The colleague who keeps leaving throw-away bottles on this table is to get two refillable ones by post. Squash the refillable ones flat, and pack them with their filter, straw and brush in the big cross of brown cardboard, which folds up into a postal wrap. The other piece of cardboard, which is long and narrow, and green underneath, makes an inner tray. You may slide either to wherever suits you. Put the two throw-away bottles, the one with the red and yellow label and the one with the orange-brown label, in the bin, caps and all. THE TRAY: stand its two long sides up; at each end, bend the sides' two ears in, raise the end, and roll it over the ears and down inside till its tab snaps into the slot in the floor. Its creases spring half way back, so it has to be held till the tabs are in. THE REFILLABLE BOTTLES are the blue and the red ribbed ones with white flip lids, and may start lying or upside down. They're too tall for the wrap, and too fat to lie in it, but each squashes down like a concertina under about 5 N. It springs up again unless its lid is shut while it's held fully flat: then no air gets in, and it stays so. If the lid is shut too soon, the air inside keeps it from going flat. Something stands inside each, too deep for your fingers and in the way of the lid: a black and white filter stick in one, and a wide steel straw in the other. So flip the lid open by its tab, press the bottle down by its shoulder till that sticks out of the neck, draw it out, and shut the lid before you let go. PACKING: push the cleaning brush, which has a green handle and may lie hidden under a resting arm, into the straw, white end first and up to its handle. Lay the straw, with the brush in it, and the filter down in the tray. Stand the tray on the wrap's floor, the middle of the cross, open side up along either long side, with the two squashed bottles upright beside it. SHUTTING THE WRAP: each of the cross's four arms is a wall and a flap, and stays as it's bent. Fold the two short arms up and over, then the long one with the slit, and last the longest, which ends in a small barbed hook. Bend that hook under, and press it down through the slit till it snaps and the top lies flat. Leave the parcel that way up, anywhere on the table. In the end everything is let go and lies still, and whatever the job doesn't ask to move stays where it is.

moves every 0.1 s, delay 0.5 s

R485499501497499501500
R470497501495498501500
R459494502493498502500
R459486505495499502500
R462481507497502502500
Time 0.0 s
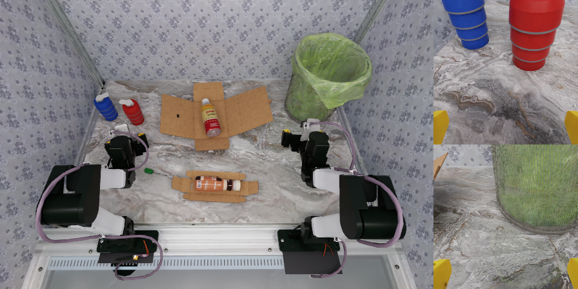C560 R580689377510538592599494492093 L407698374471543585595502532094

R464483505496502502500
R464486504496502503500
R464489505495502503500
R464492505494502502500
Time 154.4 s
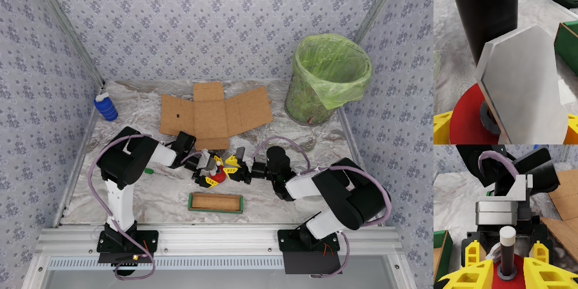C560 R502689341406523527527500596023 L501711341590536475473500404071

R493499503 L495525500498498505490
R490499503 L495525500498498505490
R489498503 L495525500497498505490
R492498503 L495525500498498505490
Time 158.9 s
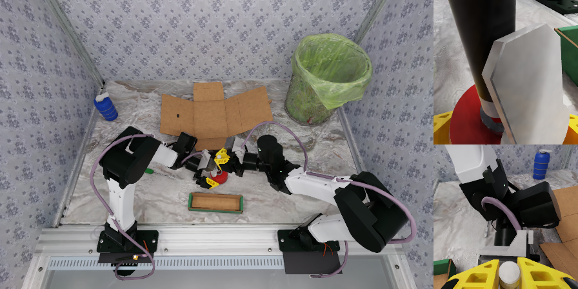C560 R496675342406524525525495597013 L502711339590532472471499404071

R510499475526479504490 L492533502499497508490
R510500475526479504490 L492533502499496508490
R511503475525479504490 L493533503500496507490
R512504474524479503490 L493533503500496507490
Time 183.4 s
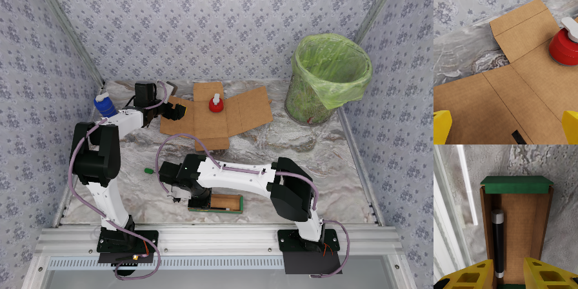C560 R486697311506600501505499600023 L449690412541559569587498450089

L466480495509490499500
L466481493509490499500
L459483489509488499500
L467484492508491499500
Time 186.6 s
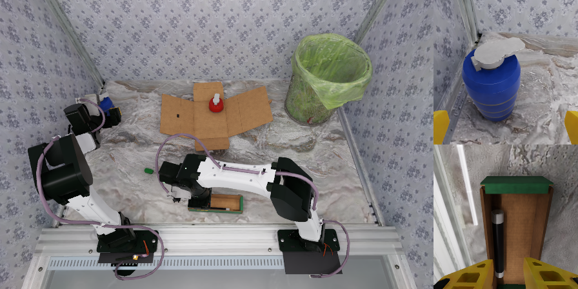C560 R486697311506600501505499600023 L380687401489544589599497514093

L494497504503499501500
L496497503
L498496502
L500497501
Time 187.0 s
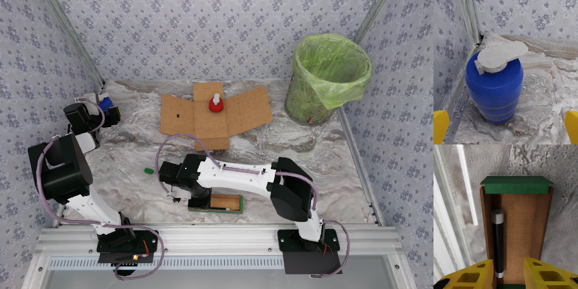C560 R486697311506600501505499600023 L380686402488543590599497515093

hold
hold
hold
hold
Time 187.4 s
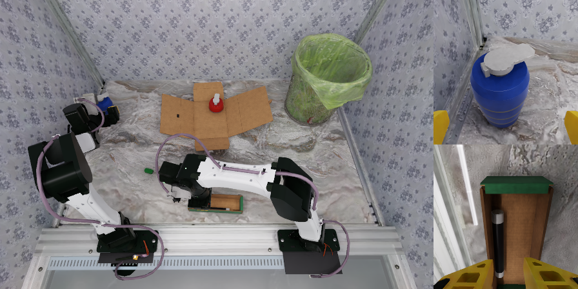C560 R486697311506600501505499600023 L378686403487541590599497516093

L496507510
L491512519499499500500
L491512519
L494513517
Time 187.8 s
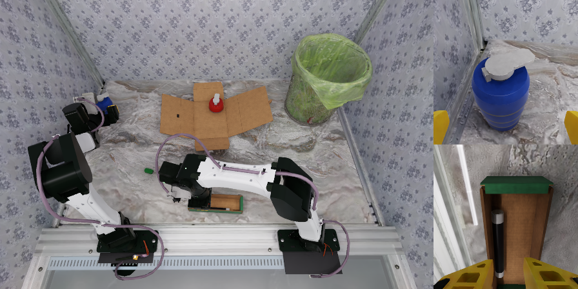C560 R486697311506600501505499600023 L378686403487540591599497516093

L498510516
L499507518
L499508516
L501507512
L503506510
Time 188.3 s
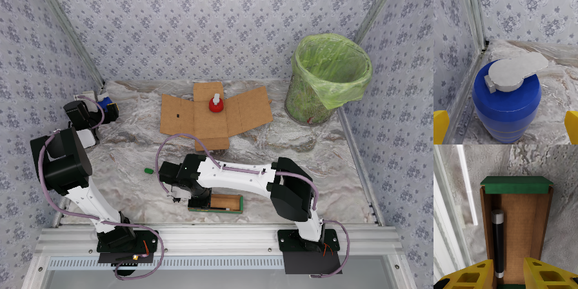C560 R486697311506600501505499600023 L376689408486541590599497516093

L504505510
L504504511
L505505511
L505506510
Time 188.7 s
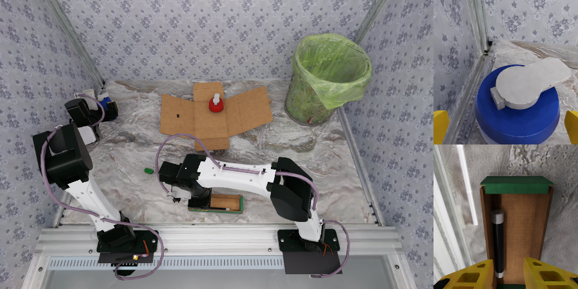C560 R486697311506600501505499600023 L373692413485541590598497518093

L505506508
L505505505
L506503503
L506503502499501500484
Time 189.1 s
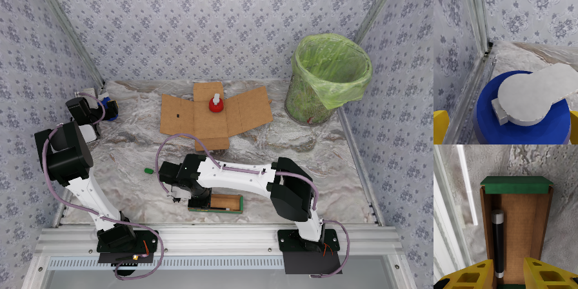C560 R486697311506600501505499600023 L372692415484540590598498518093

L506503502499501500484
L505503502499501500491
L503503501
L502503501
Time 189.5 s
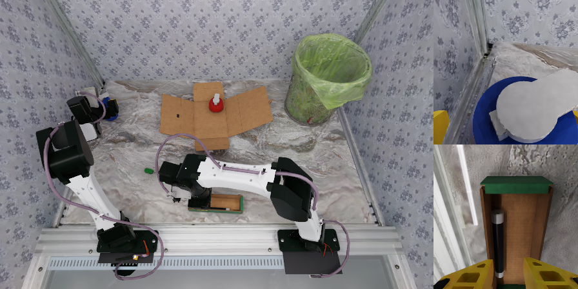C560 R486697311506600501505499600023 L372693417484540590598498518093

L502503501
L502503500499501500483
L502502500499501500483
L501502499499500500491
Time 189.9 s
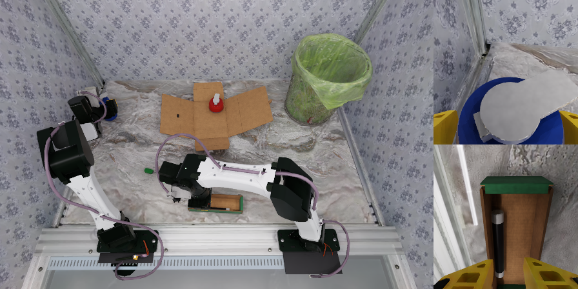C560 R486697311506600501505499600023 L373693417485540590598498518077

L501502499500500500491
L501502499500501500491
L501502499
hold
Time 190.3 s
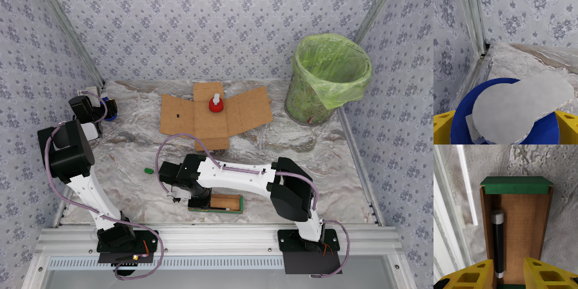C560 R486697311506600501505499600023 L373693418485540590598498517070

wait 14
R498493494501502505500 L505488495499502500490
R496487487503503510500 L510474491499503500490
R496482483503504513500 L512465488499504500490
R501474484502506516493 L521459480498507500490
R501468490501508519493 L529453475500511500490
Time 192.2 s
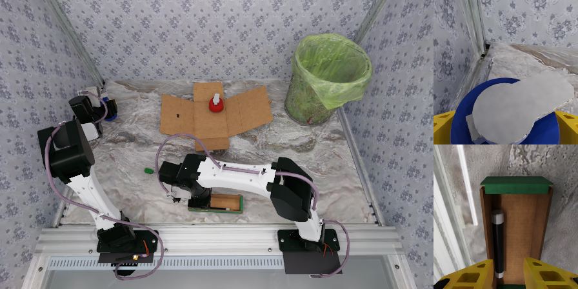C560 R486697311506600501505499600023 L373693418485540590598498517070

R503468493499509520500 L534446472502513500490
R502477493498507516500 L527446482505511501490
R505480497495506515500 L528443484507511502490
R508480501492506515500 L532444481508512502490
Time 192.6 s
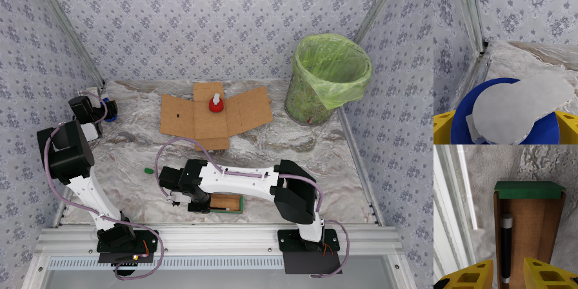C560 R485696307499600503505497600020 L375693415487544589599499515070

R513477505491507517500 L538447474507514501490
R509478504493505515500 L532450481507512501490
R510478503492503516495 L533450482508512501490
R511479504491501517495 L535453479508512501490
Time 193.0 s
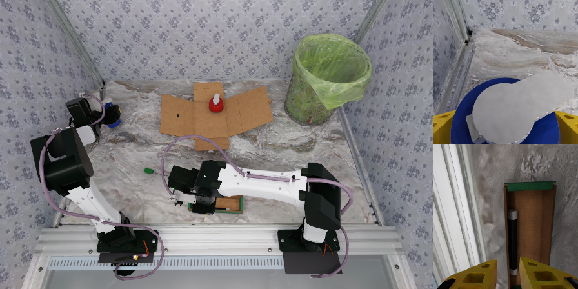C560 R486689306486599504509497600017 L382688407496548588600498506070

R517479507490501517500 L541456472507513501490
R512480505493500515500 L533457479507511501490
R510479503494499517500 L533457480508512501490
R512480503494498518500 L535459478508512501490
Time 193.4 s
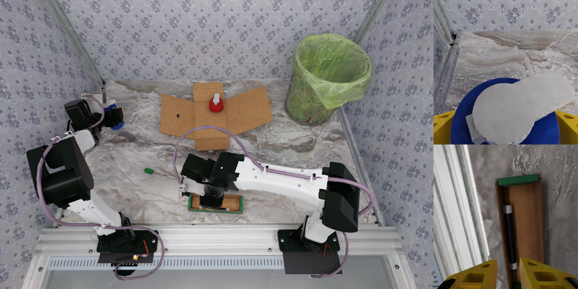C560 R490685309475597500517505598015 L390683400504547588600498496070

R516479506493498520500 L541463472506513500490
R511480505495498517500 L535465478506511500490
R509480503497497518500 L536465479507512500490
R509480502497496520500 L537468477507512500490
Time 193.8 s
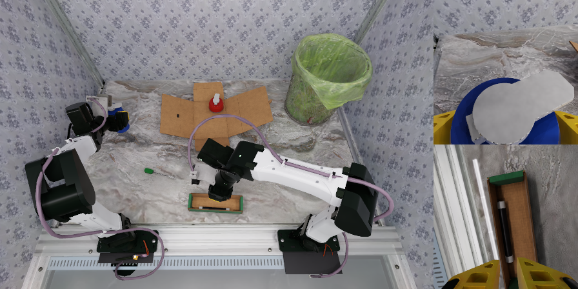C560 R495681313465593494520514597013 L399679394513547588599498487070

R514479504497498522500 L543471472506513500490
R510480504499498518500 L536470478506511499490
R507480502501497519495 L536470479506511499490
R507481502501496520495 L536473478506511499490
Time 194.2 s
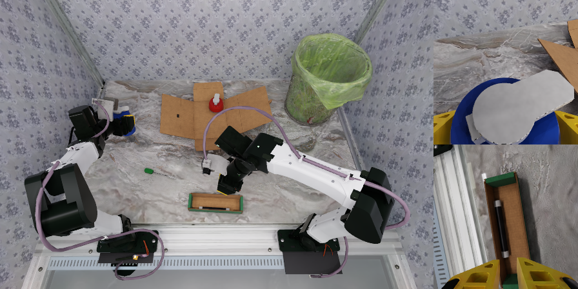C560 R500678317454588490520521596013 L408676387521546586597498477070

R512481505501498522500 L543476473505512499490
R509482503502498519500 L535476478505510499490
R506481502504497520500 L534475478506510499490
R506481503506497521500 L535477478506510499490
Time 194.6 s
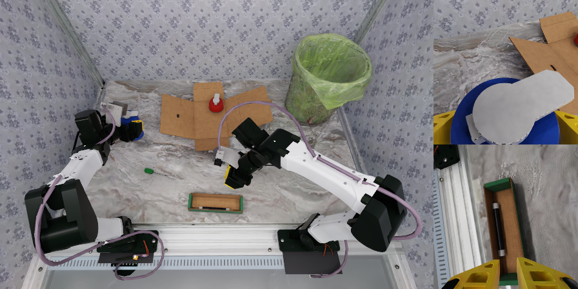C560 R504675321443581489519526595009 L418674381529546584595498468070

R510482506506498522500 L542479474505511499490
R507483504506498518500 L533478479505509499490
R504484504508497519500 L529479481505507499490
R504486504509497519500 L529481480505507499490
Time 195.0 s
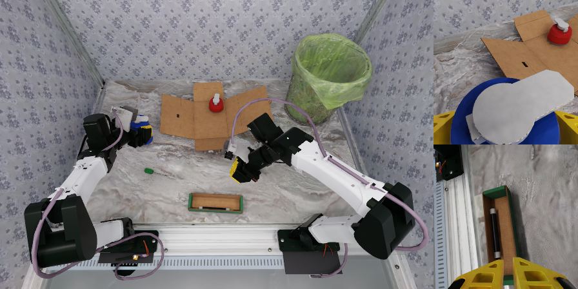C560 R509672324433573491518528594006 L429674375538546581591498459070

R508487507510499521500 L535483477504508499490
R505486506509499518500 L529482481504507499490
R503489506511498518500 L527482483504505498490
R502492507513498518500 L527483483504505498490
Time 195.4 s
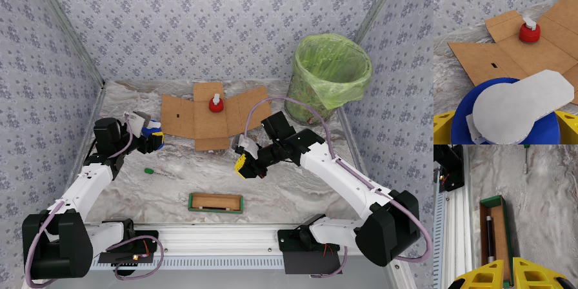C560 R512671328424565495517527595006 L441674369547545575585498447070

R505497510514499519500 L533485479504506498490
R503493508513499516500 L526482484505505497490
R499497508516499516493 L525482486505505497490
R496504507517499516493 L527482488506505496490
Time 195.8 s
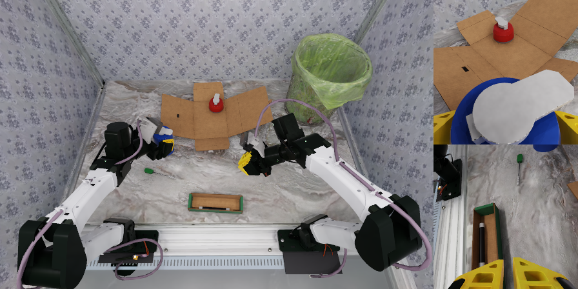C560 R515671332417556500517525595006 L452674363556546569578499438070

R498513508517500516500 L534482486506507496490
R498504508515500514500 L528480490507506495490
R494503503515501515500 L527481495507506494490
R491508494516501516500 L530485497507507493490
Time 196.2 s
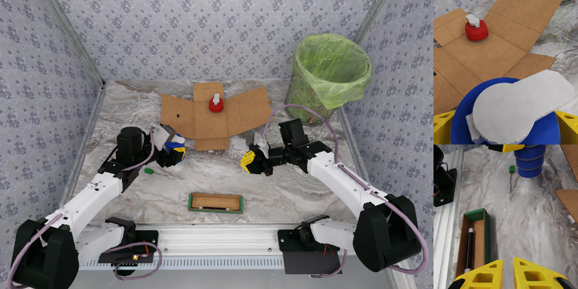C560 R517675336412547507517519597000 L462677357562548562571499430070

R490517485515502517500 L537489495506509493490
R491507489513501514500 L531485495506507493490
R493488499514501512500 L531484497507507492490
R495474508514502510500 L533484498508508491490
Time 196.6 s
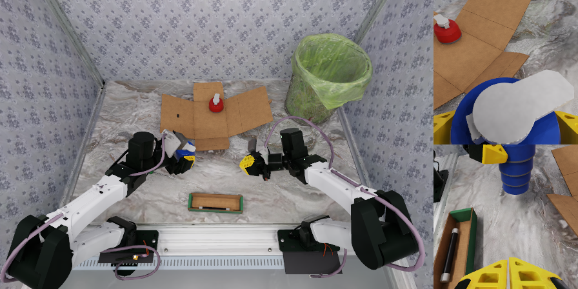C560 R517682339409538514519509598000 L472679351568549554563499422070

R497479505511501507500 L540489495507511490490
R499488500506501505500 L531486496506509491490
R500492498503500503500 L529485496506508490490
R500495496502500502500 L528482496507508489490
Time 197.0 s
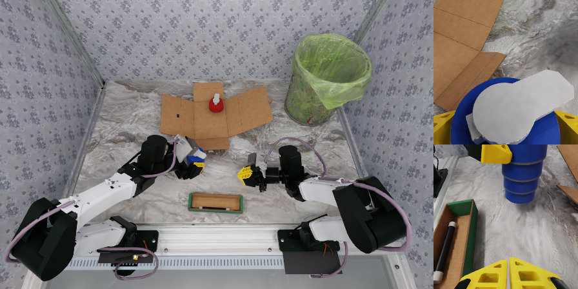C560 R515692334406529517519507598000 L481684347573550546554497416070

R501497496 L530485494507509489490
R501497496 L527486493505509489490
R500495498 L522482496505507489490
R500495500 L516486497503505491490
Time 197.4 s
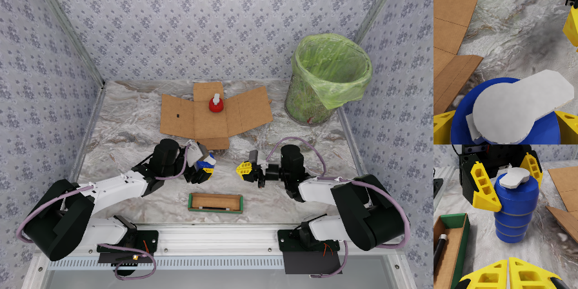C560 R514687336405523520520500598000 L490690345577550539546497411070

R500496500 L512489497503504493490
L509492497502503494490
L507494496501503494490
L506497496500502495490
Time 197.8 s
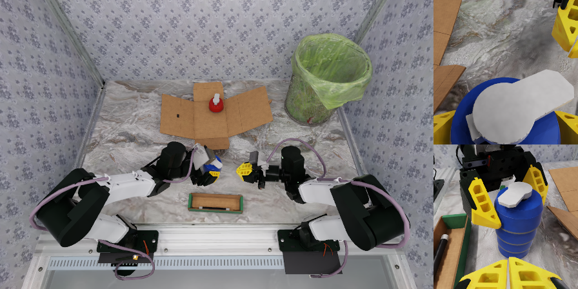C560 R514688335405523519520501598000 L496692343582546534539498408070

L505500496499502496490
L504500496499502497490
L504499495498501498490
L502499495
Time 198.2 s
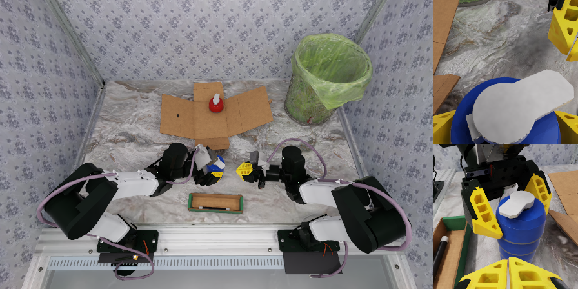C560 R514687335404522520520499598000 L498693343584542533537499407070

L502499495
L502499495
L502499495
L502499495
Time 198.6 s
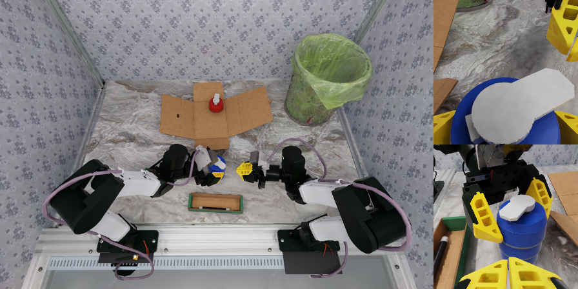C560 R514687335404522520520499598000 L499693343586540533536500407070

L501499496
L500499497
L500499498
L500499498
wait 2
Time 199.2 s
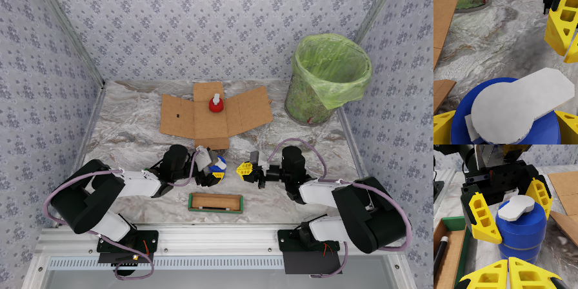C560 R514687335404522520520499598000 L500693343586539532536499407070

hold
R489501500
R478501501
R474501503
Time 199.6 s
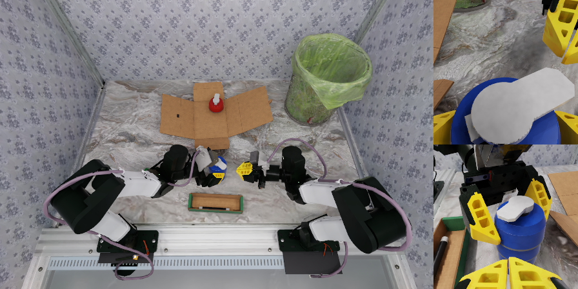C560 R514687335404522520520499598000 L500693343586539532536498407070

R477500511500503501500
R480494518502505502500
R479491520503505503500
R484490518504504503500
R490491515503504502500
R494486514503504502500
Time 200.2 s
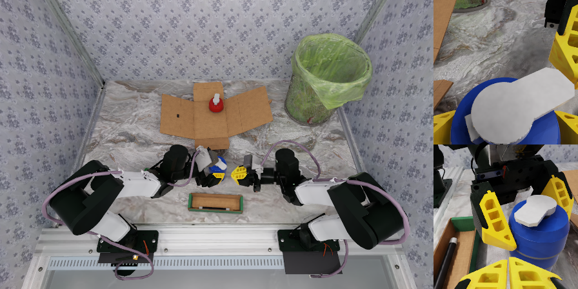C560 R508689331404524515516502599000 L500693342586539532536498407070

R493481513503504502500
R491475515502503502500
R489472515502503502500
R487475517
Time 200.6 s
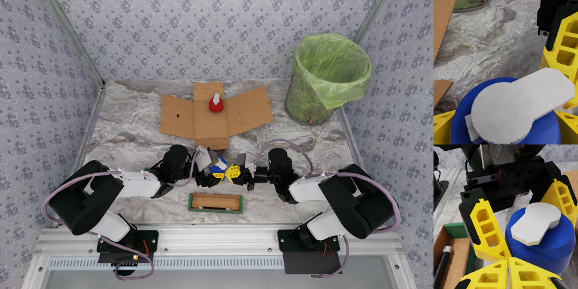C560 R505689333404523516517501599000 L500693342586540532536498407070

R485478518
R486484517
R488487516
R490492514
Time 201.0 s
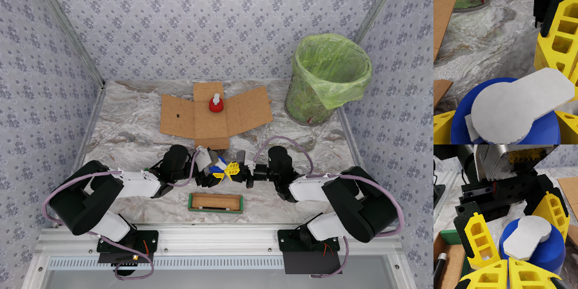C560 R503684336404521518518499598000 L500693342586540532536498407070

R490494514
R489494515
R491496513
R493498511
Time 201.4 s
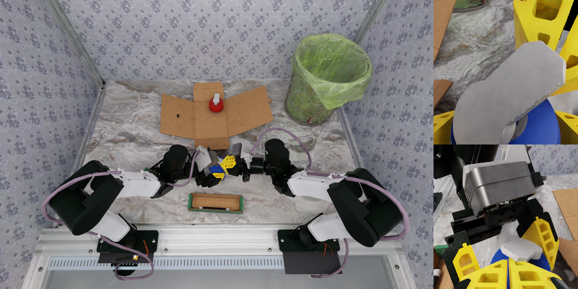C560 R500679339404521518518498598000 L500693342586540532536498407070

R494499510
R494499510
R494499510
R495499510
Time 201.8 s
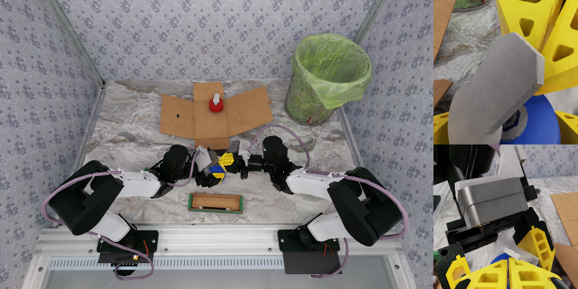C560 R498678340404521518518498598000 L500693342586540532536498407070

R496499508
R498499505
R499500502
hold
hold
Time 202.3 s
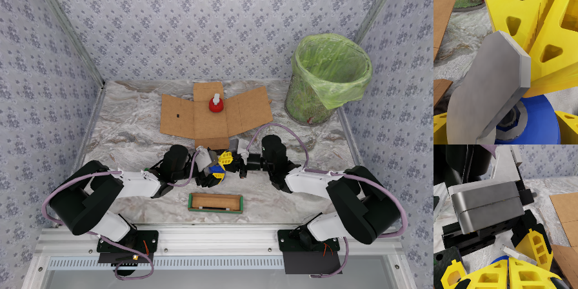C560 R497678341404521519519499598000 L500693342586540532536498407070

hold
hold
R510503500500492500514
R520506500500485500508
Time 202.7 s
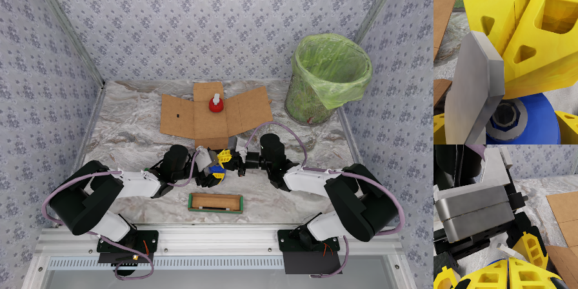C560 R497678343404521520520499598000 L500693342586540532536498407070

R525510499500479500510
R524513493501474500500
R515517486500469501510
R510520483499468501507
R507522483498468502509 L500515500
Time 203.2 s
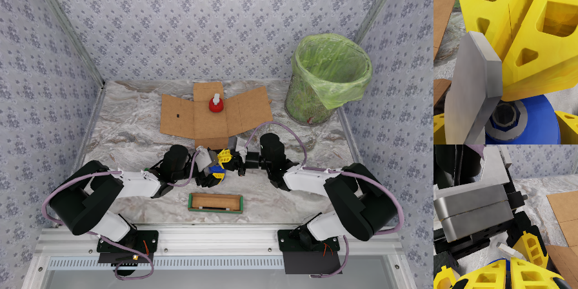C560 R499678344404522518518500598010 L500693342586540532536497407070

R507523481497469503506 L500529500
R508517477495477503500 L500542500
R510509473493485504500 L500544500
R511501473492491505500 L499531499502501498490
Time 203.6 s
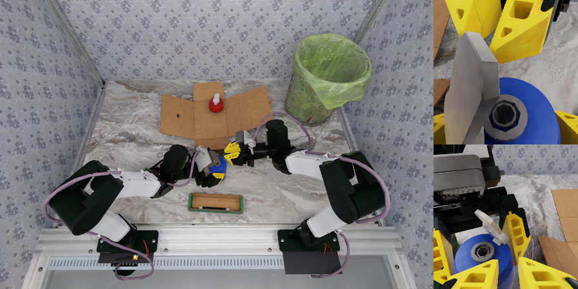C560 R504682349403524498498497600018 L500693342586540532536497407070

R509495477492495505500 L499524499503501498490
R507493485492497506500 L499520498503501498490
R505493489492499506500 L499521497503501498490
R505493491492499506500 L498518497
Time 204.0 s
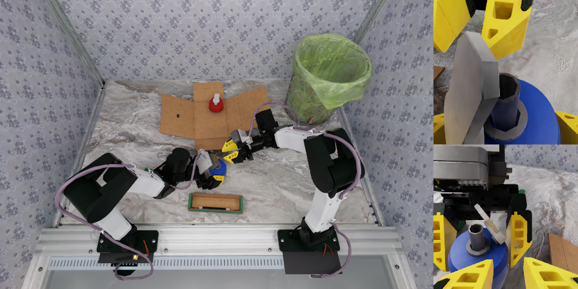C560 R503689350406527477475493597023 L500703342585542531536496407070

R504494492493500504500 L498516497
R503497492494500503500 L498516497
R501498494495500502500 L497519497
R501500495496500500500 L496522496
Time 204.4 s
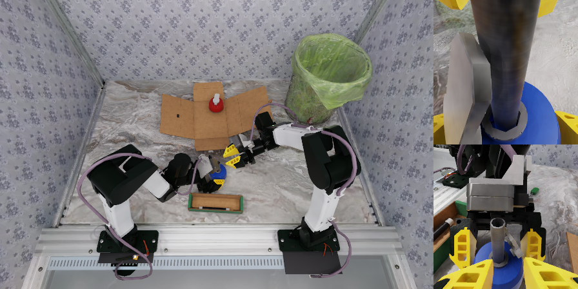C560 R504689346407526473471494596023 L500710342586540531535497407070

R501502496497500499500 L494525496498500504490
R501503497 L494528496498500505490
R501502498 L493528496497499506490
R501502499 L493528495497499507490
